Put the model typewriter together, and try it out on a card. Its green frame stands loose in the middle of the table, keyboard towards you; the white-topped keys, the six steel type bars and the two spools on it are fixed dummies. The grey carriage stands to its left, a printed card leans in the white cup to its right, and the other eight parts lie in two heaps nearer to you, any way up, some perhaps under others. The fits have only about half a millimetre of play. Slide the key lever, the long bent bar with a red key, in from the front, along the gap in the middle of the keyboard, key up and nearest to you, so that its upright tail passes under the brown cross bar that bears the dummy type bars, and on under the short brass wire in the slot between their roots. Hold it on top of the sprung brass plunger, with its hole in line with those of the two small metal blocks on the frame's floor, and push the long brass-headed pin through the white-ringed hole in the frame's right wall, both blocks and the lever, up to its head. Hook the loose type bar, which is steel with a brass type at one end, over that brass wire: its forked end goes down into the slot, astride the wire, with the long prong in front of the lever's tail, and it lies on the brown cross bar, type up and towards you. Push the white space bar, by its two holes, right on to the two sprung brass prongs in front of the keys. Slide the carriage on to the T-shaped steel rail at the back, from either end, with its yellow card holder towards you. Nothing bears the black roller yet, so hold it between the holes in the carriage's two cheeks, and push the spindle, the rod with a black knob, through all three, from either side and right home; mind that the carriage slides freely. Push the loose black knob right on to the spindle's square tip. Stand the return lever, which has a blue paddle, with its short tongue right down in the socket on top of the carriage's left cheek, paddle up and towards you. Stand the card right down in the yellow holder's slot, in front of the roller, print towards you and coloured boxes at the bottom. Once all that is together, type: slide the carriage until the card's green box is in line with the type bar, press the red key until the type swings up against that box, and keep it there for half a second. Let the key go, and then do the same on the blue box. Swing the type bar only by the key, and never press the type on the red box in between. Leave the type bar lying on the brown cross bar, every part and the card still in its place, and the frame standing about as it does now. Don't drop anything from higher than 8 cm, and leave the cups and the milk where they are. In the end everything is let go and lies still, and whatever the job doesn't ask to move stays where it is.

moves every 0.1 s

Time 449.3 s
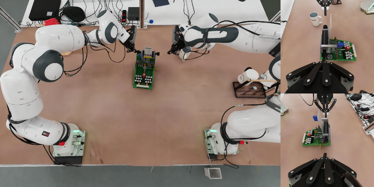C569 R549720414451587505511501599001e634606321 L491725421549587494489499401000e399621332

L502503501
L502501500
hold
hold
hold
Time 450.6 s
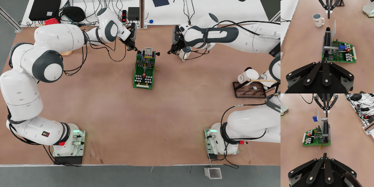C569 R549719414451587505511501599001e634605321 L492722422550587495494498400000e399620332

L501456461503461508500
L499466461504467506500
L498474457504466505500
L491484467504472502500
L489490471504469502500
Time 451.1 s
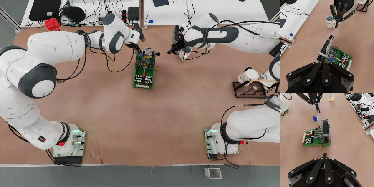C569 R549719414451587505511501599001e634605321 L498709411540590519539503408000e403608313

L491491472504471501500
L494491471505469500500
L497489470505470497500
L497489469506470496500
L497489469506471495500
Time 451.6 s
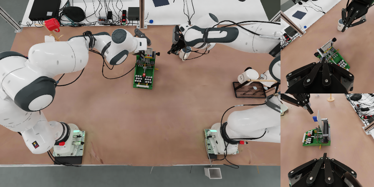C569 R549719414451587505511501599001e634605321 L501707403527588539571509430000e406604303

L497497469506471494500
L497502473505475493500
L498510472505475493500
L496511476504479493500
L497531477505478493500
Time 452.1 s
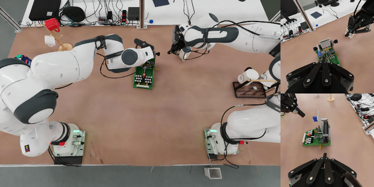C569 R549719414451587505511501599001e634605321 L504707395519582554589508456000e410603295

L496531484503484495500
L498550483504481495500
L499563484505482495500
L500574485506481494500
L502569488505486495500e548534487
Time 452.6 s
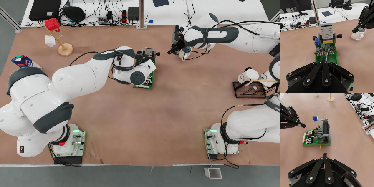C569 R549719414451587505511501599001e634605321 L505726386510577563598502482000e422610289

L502559493504490496500e541533491
L501538501502495498500
L498522505
L496508506
L495502504
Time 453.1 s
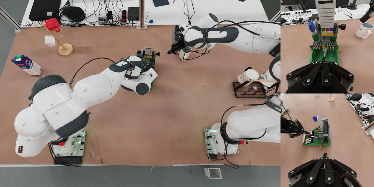C569 R549719414451587505511501599001e634605321 L507739385506574567599502489000e432618287

L494501502
L493502501
L493503500
L492504499
L492504499
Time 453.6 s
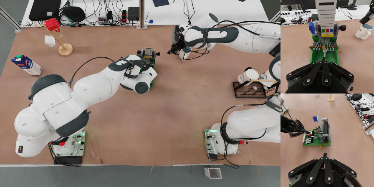C569 R549720414451587505511501599001e634605321 L507738386507574567599501488000e432618287

L494503498
L496501497
L499499497
L500498498
L500497498
L500497498
L500497498
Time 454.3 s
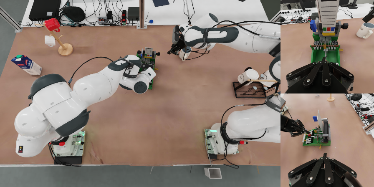C569 R549720414451587505511501599001e634605321 L506740386507575566599501488000e432618288

L500497498
L500498498
L499500498
L499500498
hold
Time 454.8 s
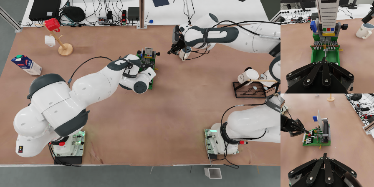C569 R549720414451587505511501599001e634605321 L506739386508575566599500488000e432617288

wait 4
L500502501
L500504501
L500508500500500499500
L500513500
L500516498
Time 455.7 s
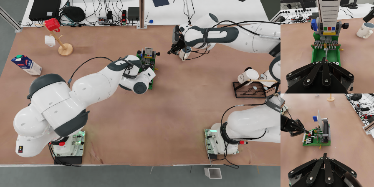C569 R549720414451587505511501599001e634605321 L505740385507575566599500489000e432617287

L502519497
L504521497
L505522498
L505522500
L505520501
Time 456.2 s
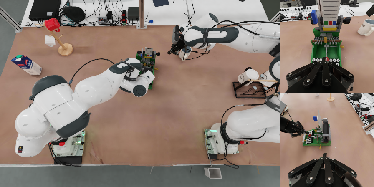C569 R549720414451587505511501599001e634605321 L504744382507576565599500489000e433619287

L505518503
L505517504
L505515505
L505514505
L506512506
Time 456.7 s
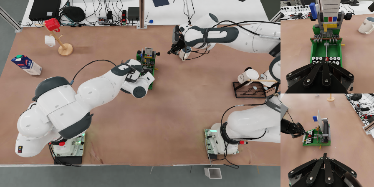C569 R549720414452587505511501599001e634605321 L504747381507576565599500489000e435620286

L506511506
L506509507
L506509507
L506509507
L506509507
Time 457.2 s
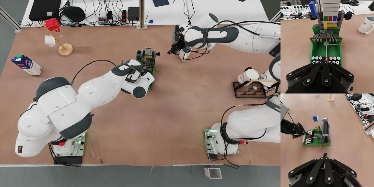C569 R549720414452587505511501599001e634605321 L504747381507576565599500489000e435620286

L506508507
L505507506
L504504505
L502502503
L500503503
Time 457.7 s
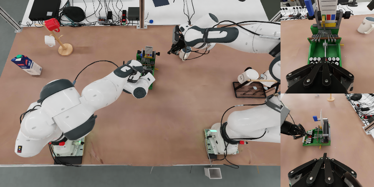C569 R549720414452587505511501599001e634605321 L506749382508575566599500488000e437623285

L499503502
L499503502
L499503502
R493502501 L499503502
R487503502 L499503501
R478507503 L498503501
R469512505 L498502501
R467517508 L498500502
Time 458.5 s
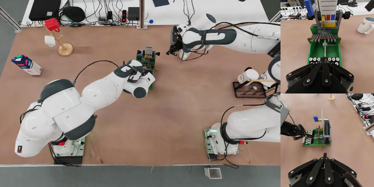C569 R547720413453588505511500599001e633606321 L506749382508575566599500488000e437623285

R469522510 L498497503
R475522513 L499493504
R481520514 L499488505
R486516514 L499484506
R488511513 L498481507
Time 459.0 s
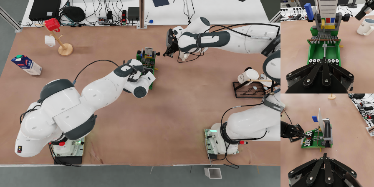C569 R541724413453588505511500599001e631608325 L507747384509574567599499488000e437623285

R489508512 L497478507
R489507511 L495476506
R489507510 L494476503
R489507510 L493477500
R490508508 L493481497
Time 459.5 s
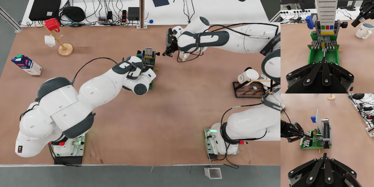C569 R541725414453588505511500599001e631609326 L507743387509573568599499488000e436622286

R492507507 L493485495497499501500
R496505504 L492489493497499501500
R499501502 L492491493497499501500
R501498500 L492491493497499501500
R502496499 L492491493497499501500
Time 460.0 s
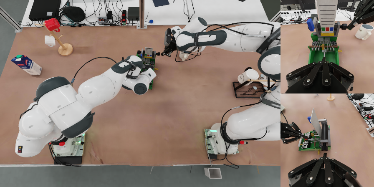C569 R538727416451587504512501599001e630612330 L508741388509573568599499488000e435621287

R502496498 L492491492497499501500
R502497497 L494492493497500501500
R502497496 L496493495
R502497496 L498496498
R502497496
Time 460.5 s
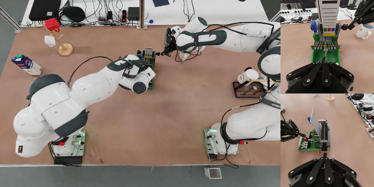C569 R538727417451587505512501599001e630612330 L505738386508575566599499488000e432617287

R502498496 L501502501
R502498496 L502503501
R502499496 L503503501
R503500496 L503502502
R502501496 L502502502
